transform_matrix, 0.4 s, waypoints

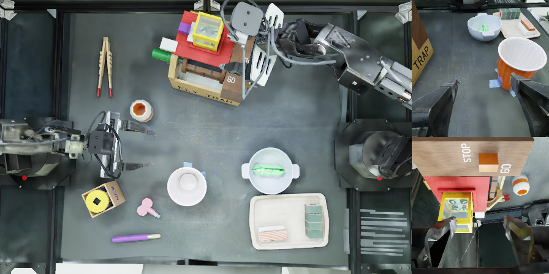R 220 -50 250, 18 66 -73, -96 27 1, 64. L 9 134 146, -8 -93 -36, -100 7 5, 64. Camera -8 -1 910, 6 0 -100, 1 -100 0
right matrix: -0.203 -0.963 0.179 0.220 -0.699 0.270 0.662 -0.050 -0.686 0.009 -0.728 0.250; gripper: 0.064
left matrix: 0.022 -0.997 -0.080 0.009 -0.367 0.067 -0.928 0.134 0.930 0.050 -0.365 0.146; gripper: 0.064

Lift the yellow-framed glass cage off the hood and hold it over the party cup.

right matrix: -0.201 -0.958 0.203 0.263 -0.674 0.286 0.681 -0.051 -0.711 0.000 -0.703 0.247
